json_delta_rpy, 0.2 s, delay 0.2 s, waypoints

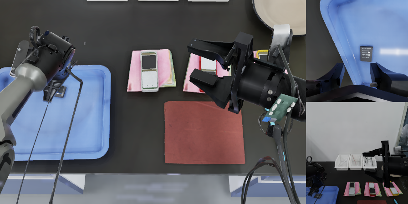R 261 -70 388, 49 84 -22, 23 12 97, 57. L 389 250 93, 24 26 -94, -96 22 -18, 48. Camera 5 -2 854, 38 1 -93, 0 -100 -1

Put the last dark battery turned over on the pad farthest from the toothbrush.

{"right": {"position": {"x": -6.0, "y": 6.0, "z": 22.0}, "rotation": {"roll": 8.1, "pitch": 2.0, "yaw": 2.1}, "grip": 0.67}, "left": {"position": {"x": -4.0, "y": 10.0, "z": -34.0}, "rotation": {"roll": 2.5, "pitch": 4.2, "yaw": 1.4}}}
